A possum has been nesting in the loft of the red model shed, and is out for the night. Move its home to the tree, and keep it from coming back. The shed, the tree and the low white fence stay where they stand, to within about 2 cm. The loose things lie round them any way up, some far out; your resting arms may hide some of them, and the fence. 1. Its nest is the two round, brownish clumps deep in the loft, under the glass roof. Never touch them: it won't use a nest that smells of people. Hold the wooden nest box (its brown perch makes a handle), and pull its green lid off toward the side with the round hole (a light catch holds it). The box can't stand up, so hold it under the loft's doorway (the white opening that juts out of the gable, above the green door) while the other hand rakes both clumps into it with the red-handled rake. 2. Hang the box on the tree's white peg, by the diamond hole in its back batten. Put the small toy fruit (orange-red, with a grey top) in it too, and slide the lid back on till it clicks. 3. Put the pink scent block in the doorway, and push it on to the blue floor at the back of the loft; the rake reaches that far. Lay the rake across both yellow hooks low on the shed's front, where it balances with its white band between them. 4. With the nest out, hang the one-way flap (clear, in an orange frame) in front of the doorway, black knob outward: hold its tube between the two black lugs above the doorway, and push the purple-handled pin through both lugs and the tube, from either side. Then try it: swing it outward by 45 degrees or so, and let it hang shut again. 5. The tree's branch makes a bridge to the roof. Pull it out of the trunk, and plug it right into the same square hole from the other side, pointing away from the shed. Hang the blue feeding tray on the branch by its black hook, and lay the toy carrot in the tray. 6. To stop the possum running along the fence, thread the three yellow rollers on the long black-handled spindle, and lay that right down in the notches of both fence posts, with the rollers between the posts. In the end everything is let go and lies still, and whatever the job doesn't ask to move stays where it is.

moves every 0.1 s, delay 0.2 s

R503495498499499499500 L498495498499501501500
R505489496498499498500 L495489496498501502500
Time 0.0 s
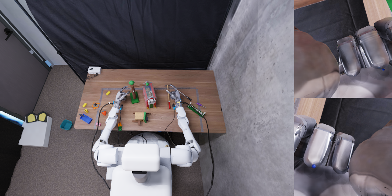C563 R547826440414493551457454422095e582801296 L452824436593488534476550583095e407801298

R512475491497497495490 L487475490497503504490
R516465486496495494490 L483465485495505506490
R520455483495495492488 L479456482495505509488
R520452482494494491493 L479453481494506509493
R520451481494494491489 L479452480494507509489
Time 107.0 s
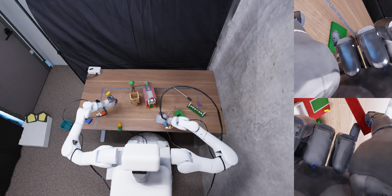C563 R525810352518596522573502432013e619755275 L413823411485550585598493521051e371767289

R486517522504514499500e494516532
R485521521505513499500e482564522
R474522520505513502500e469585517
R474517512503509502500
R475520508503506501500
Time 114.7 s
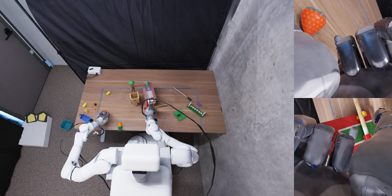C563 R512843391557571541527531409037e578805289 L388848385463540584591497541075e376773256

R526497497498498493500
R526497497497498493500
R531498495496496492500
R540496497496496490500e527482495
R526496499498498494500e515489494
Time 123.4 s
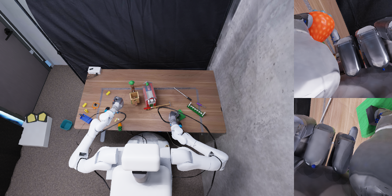C563 R568848379573549547551507414037e614771273 L427808403443538573574486565034e380783275

L536489516496494494490e520513546
L537492515496495494490
L538495515496496494490
L538498515495495494490
L537499514495495494490
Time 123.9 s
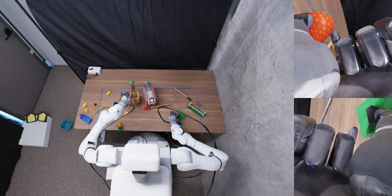C563 R568848379573549547551507414037e614771273 L443804409440550563565486574034e390790296

L527497510498497496490
L522498508498498496490
L519501507497497497490
L519500507497497497490
L517499506498498497490
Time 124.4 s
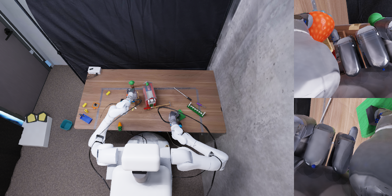C563 R568848379573549547551507414037e614771273 L456805414440559554558487580034e402794308

L513499505499499497490
L511500503499499498490
L509500504499498499490
L507501504498498499490
L506501504
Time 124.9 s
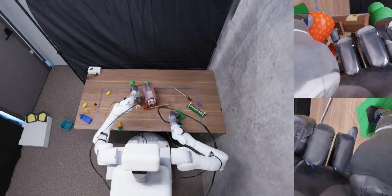C563 R568848379573549547551507414037e614771273 L463805415440563550555487582034e409795313

L505501505499498499490
L502501504
L499502503
L496502502
L496502502
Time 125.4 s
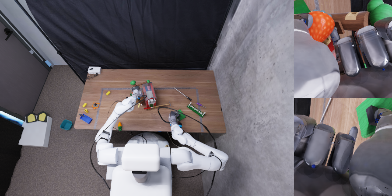C563 R568848379573549547551507414037e614771273 L466805416441565548554487583034e412796315

L496502502
L496501502
L496501502
L496502502
L496502502
L496502502
L496501502
L496501502
L496502502
L496504503
L496507504
L495513505
L493517505
L491518503498497501490
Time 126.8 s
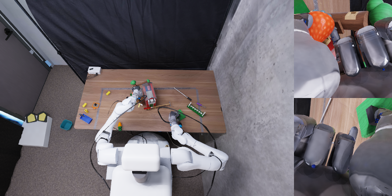C563 R568848379573549547551507414037e614771273 L467805417442565550555486582034e412796315

L488521501497497502490
L487523500496497503490
L487525500496497503490
L487528500496497503490
L487531499496497504490
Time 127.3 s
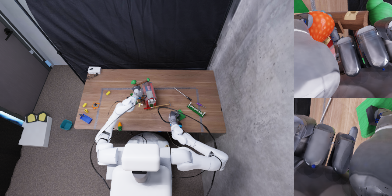C563 R568848379573549547551507414037e614771273 L469805418444565551555483582034e412796315

L486533499496497504490
L486533499495498504490
L486533499495498504490
L486533499495498504490
L485533499495497504490
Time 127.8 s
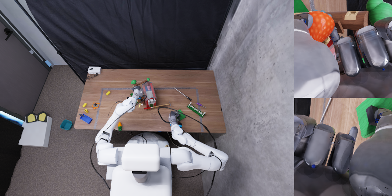C563 R568848379573549547551507414037e614771273 L469805419444565552554482582034e412797314

L486533499495497504490
L486533499495497504490
L486533499494498504490
L486533499494498504490
L486532500495497504490
L486532499495497504490
L486532499495498504490
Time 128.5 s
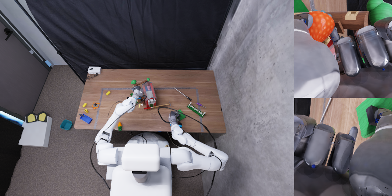C563 R568848379573549547551507414038e614771273 L469805419444565552554481582034e412797314

L486532499495498504490
L486532499495498504490
L486532499495497504490
L500500500500500500490
hold
L499498500
L499498500
L499498500
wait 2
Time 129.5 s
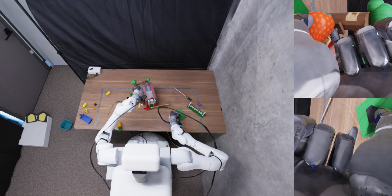C563 R568848379573549547551507414038e614771273 L468806418444565551554482582034e412797314

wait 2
L501498498
L501498497
L503497495
L504496492
L509496495498501501490
L514497498497502501490
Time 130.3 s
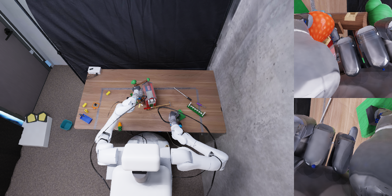C563 R568848379573549547551507414038e614771273 L469804417443564551554482582033e412796314

L517497502497502501490
L517498503497502502490
L515501504497502502490
L514503504
L511507504498501501490
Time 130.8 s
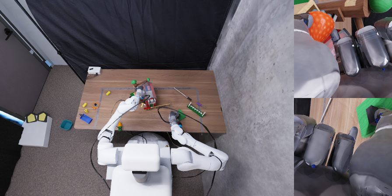C563 R568848379573549547551507414038e614771273 L475804416443566549556488582033e417795319

L510511503
L506510504498501501490
L504510504
L500507506
L497507506
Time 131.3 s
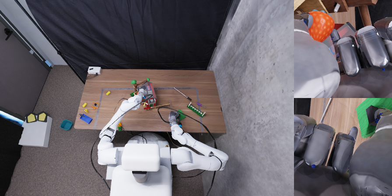C563 R568848379573549547551507414038e614771273 L479807418443566548558491581033e420795321

L495506506
L495505505
L496504504
L495504505
L495504506
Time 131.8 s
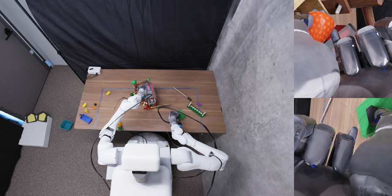C563 R568848379573549547551507414038e614771273 L478810420443566548558492581033e419794321

L495504505
L497502503
L498500502
hold
hold
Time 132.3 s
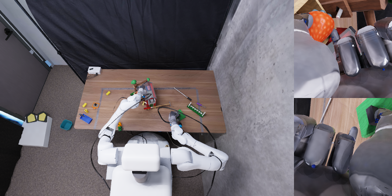C563 R568848379573549547551507414038e614771273 L476812422443566548558492581033e418794321

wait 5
L499500500500500500505
hold
hold
hold
hold
L501500499500500500517
L501501499500500500517
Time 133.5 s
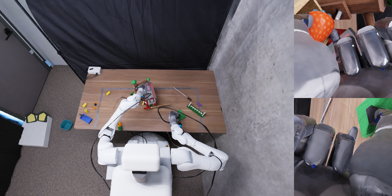C563 R568848379573549547551507414038e614771273 L476812422443566548558492581033e418794322

L501500500500500500509
hold
hold
hold
hold
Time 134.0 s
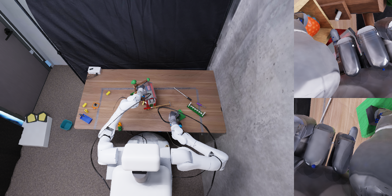C563 R568848379573549547551507414038e614771273 L476811422443566548558492581044e418794322

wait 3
L501499498
L503497496
L507493492
L510491489
L508484487501500499500
L504478485502499498500
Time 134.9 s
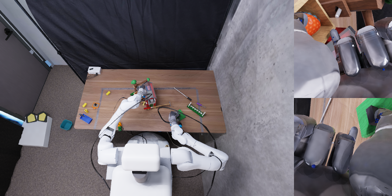C563 R568848379573549547551507414038e614771273 L477810420442566548558492581044e419794322

L495472486499500496500
L488470487496501495500
L476468494491501494500
L472469497487503492500e451457525
L464468503487501492506
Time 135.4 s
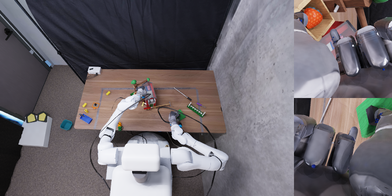C563 R568848379573549547551507414038e614771273 L477800411448573544559494580044e418792323

L464469504488500492506
L470475504488499491500e466463508
L472480505489497490500e470467503
L475486507491495488500
L479491507492494487500
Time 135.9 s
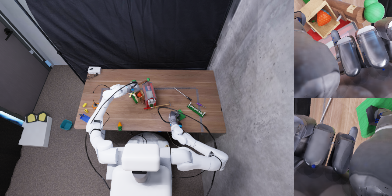C563 R568848379573549547551507414038e614771273 L466788409464590525563503578049e399774330

L483497508493491486500e479490487
L485501508494489485500e476491482
L484506508495489486500
L486507507495489485500
L487507507494489484505
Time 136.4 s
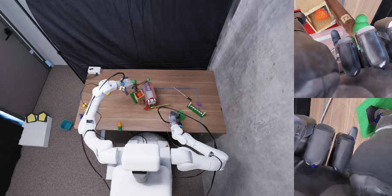C563 R568848379573549547551507414038e614771273 L459784413487599509553499585049e389768326

L487506508494489484505e489504482
L487506508494488484500e489504482
L485507508494488485500
L488508507494489484500
L488507507495489484500
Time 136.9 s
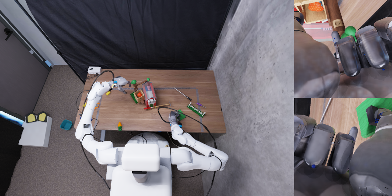C563 R568848379573549547551507414038e614771273 L454786417515599500535495594053e385772318

L489506507495489484500
L489506507494489484500
L489507507494489484500
L489506507495489484500
L491507506495489484500
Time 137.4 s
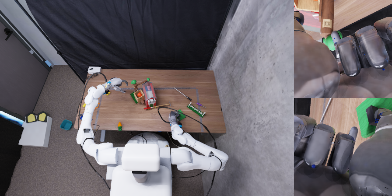C563 R568848379573549547551507414038e614771273 L449788421542591496515498599053e386779311

L492507506496489484500
L495508505497489484505
L497508504498488484505
L501509502500489485500
L504510501501489484500
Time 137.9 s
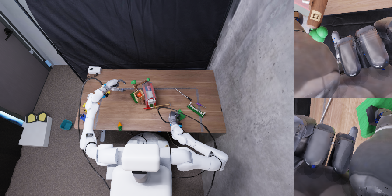C563 R568848379573549547551507414038e614771273 L446790425566575501496503600056e390787304

L506511500501489484500
L508511499502488485500
L511511498503488485500
L514513497504489485500
L515514497505488485505
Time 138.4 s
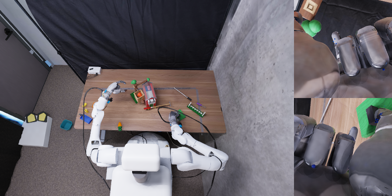C563 R568848379573549547551507414038e614771273 L448794426582554519476503597057e400798293

L518514496506488485505
L519514495505489486500e530513481
L516513496504491489500e524509486
L514511497503493492500
L509506498502497495500
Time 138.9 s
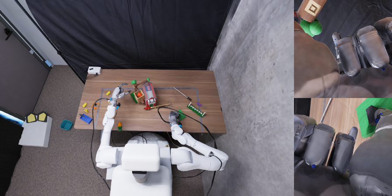C563 R568848379573549547551507414038e614771273 L455799426586530541456502590061e414807283

L506505499501497495500
L504504500502495495500
L508506498502496495500
L508506498502496495500
L507505499503495494500
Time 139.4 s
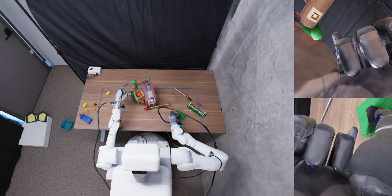C563 R568848379573549547551507414038e614771273 L459802426585520549449503586061e422809280

L506504499502497496500
L503503499
hold
hold
hold
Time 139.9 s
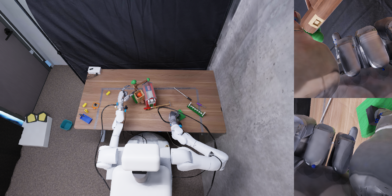C563 R568848379573549547551507414038e614771273 L461803425583513554445504583062e427810280

L501499502
L503498504
L508495510500500500493
L511493513500500500493
L510493511
L508495509
L507497508
L507497508
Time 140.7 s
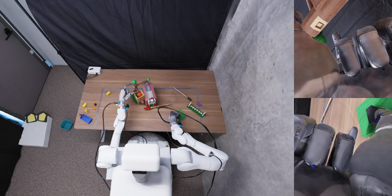C563 R568848379573549547551507414038e614771273 L465802429583513554445504583057e429810283

L505498506
L505498506
L505499506
L506499506
L505499505
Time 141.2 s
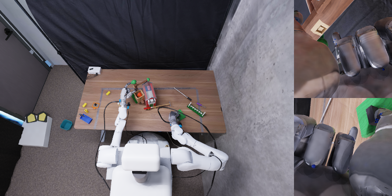C563 R568848379573549547551507414038e614771273 L467801432583513554445504583057e430810286

L503499503
hold
L500500501500500500460
L500500501500500500460
L500500501500500500470
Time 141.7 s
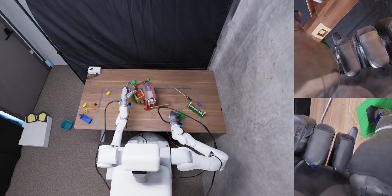C563 R568848379573549547551507414038e614771273 L469801433583513554445504584044e431810288

L498500501500500500473
L498500501500500500473
L498500501500500500473
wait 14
L498499501
L498498501
L498496501
L497495500500501500490
L497493500
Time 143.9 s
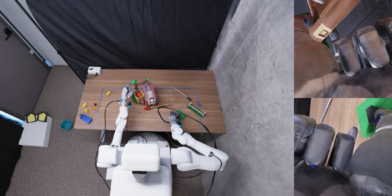C563 R568848379573549547551507414038e614771273 L469801433583513554446504584030e431810288

L496493500501503499490
L496492499501504499490
L496492500501504500490
L495492500501504500490
L495492499502505500490
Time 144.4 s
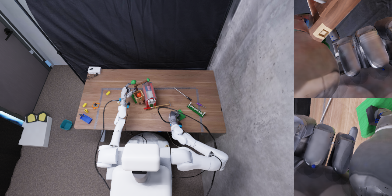C563 R568848379573549547551507414038e614771273 L468801433586514550449505586030e429809288

L494492499502505499490
L494493500502504500490
L493493500502504500490
L493492500502505500490
L492492500502504500490
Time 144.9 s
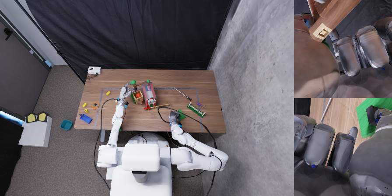C563 R568848379573549547551507414038e614771273 L468801432590514542457506590030e425809290

L491493501502504500490
L491493501502504500490
L490492502501504500490
L490492502501504500490
L490492501502504500490
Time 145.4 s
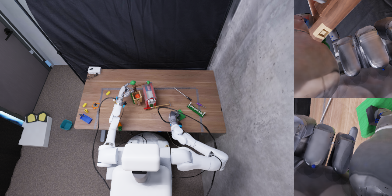C563 R568848379573549547551507414038e614771273 L466801431593514533466506594030e421807293

L490493502502503499490
L490493502502503499490
L489492502501503500490
L490492503
L491492503
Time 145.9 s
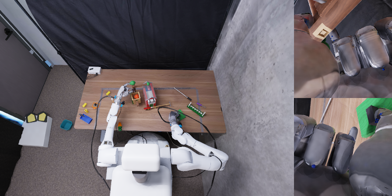C563 R568848379573549547551507414038e614771273 L465801430596513525474506596030e418806296

L492492504
L492492504
L492492504
L492492504
L492492504
L492493504
L492492503
L492492504
L492492504
L492492504
L492492504
L492492504
L491492504
L490492504
L490492505
L489492505
L488492506
L487492506
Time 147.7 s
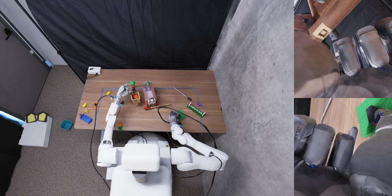C563 R568848379573549547551507414038e614771273 L465801430596514523476506597030e417805297

L486491507
L486491506
L487492506502498499490
L487492506502498499490
L487492506502497500490
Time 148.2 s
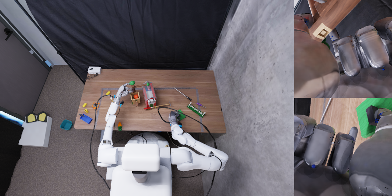C563 R568848379573549547551507414038e614771273 L464801430597514522477506597030e417805297

L488492506501497500490
L488493506501497499490
L489494505
L490495504
L491496504500498500490
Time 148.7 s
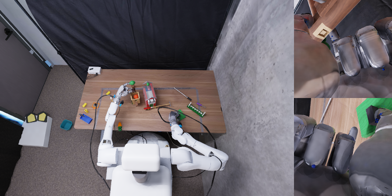C563 R568848379573549547551507414038e614771273 L464801430597514522477505597030e417805298

L491497503
L492499503
L493500502500499499490
L493500502
L493499503
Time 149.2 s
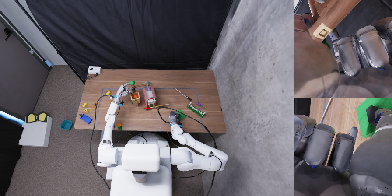C563 R568848379573549547551507414038e614771273 L464801430597514522477505597030e417805298

L493499504
L493499504
L493499504
L493499503
L493499503
L493499503
L493499503
L493499503
L493499503
L493499503
L493499503
L493499503
L494499503
L495500503
L495500502
L496500502
L497500501500500500490
L497500502
L497500502
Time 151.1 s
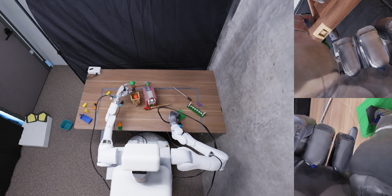C563 R568848379573549547551507414038e614771273 L464801430597514522477505597030e417805298

L497499502
L497500502
L497500502
L497499502
L497499502
L497500502
L497500502
L497499502
L497499502
L497500502
L497500502
R501502501500500500493 L497499502
R502504502500500500493 L497499502
R505510505501501500493 L497500502
R506513507 L497500502
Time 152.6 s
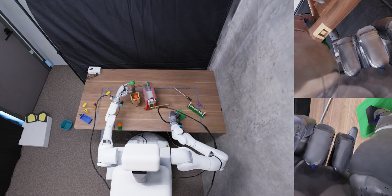C563 R569848380573549547551506414035e614772273 L464801430597514521478505597030e417805298

R505512504 L497499502
R504509504 L497499502
R504508505 L497500502
R504507504e495508496 L497500502
R503506504e495508496 L497499502
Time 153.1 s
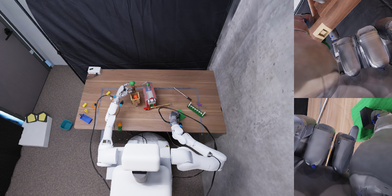C563 R571854382573549547550507414029e612775273 L464801430597514521478505597030e417805298

R503507503 L497499502
R504506503 L497500502
R503505503 L497500502
R502503502 L497499502
L497499502
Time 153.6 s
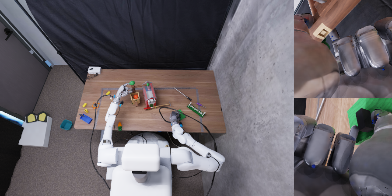C563 R572857383574549547550507414029e611778272 L464801430597514521478505597030e417805298

R500500501500500500472 L497500502
R500500501500500500472 L497500502
R500500501500500500491 L497499502
R500500501500500500491 L497499502
R499500500500500500491 L497500502
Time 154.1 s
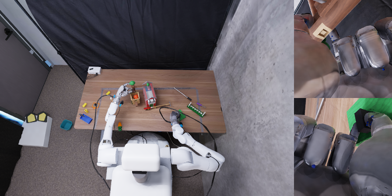C563 R573857383574549547550507414011e611777272 L464801430597514521478505597030e417805298

L497500502
L497499502
L497499502
L497500502
L497500502
L497499502
L497499502
L497500502
L497500502
L497499502
L497499502
L497500502
L497500502
R501494501 L497499502
R501488501 L497499502
R497476501501499500491 L497500502
R493468500501497501491 L497500502
R479467499501491502491 L497499502
R468469498502486503491 L497499502
R463475496502484504491e507481496 L497500502
